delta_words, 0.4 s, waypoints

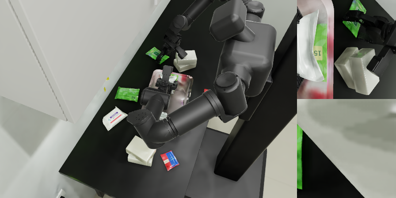R 100 1175 1203, -19 96 20, -70 1 -71, 102. L 120 1068 926, 20 55 81, 97 0 -24, 69. Camera 1167, 1 80 60, 100 -1 0

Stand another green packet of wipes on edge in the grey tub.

R down 1 away 2 tipaway 0 close 1 L down 14 tipright 1 close 21
